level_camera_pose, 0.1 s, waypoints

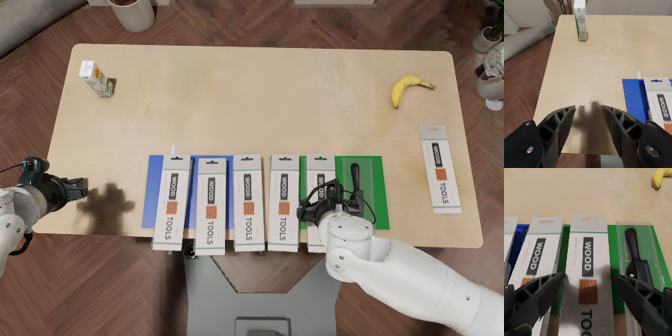R 167 798 151, 2 86 51, 100 -1 -2, 73. L -427 714 187, 1 86 50, 100 0 -1, 42. Camera 854, -1 96 29, 100 1 0
R542699288502586551600499498073 L393679297501586550600500499042

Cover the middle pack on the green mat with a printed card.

R542701288502587550600499498067 L393679296500586551600500499042
